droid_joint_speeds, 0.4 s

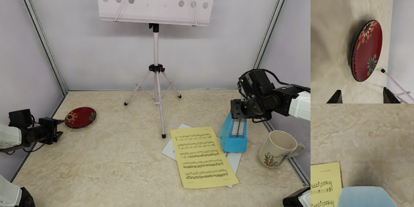R joints 23 73 59 -37 19 18, 334 -316 196, 66 -7 -75, -5 -100 5, 52. L joints 18 90 30 22 27 -71, 377 439 74, 81 -22 -55, 53 -14 84, 47. Camera -181 6 666, 77 1 -64, 0 -100 -1

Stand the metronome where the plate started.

[-0.52, 0.15, 0.06, 0.13, -0.38, -0.37, 0.87, 0.00, 0.00, 0.00, 0.00, 0.00, 0.00, 0.50]
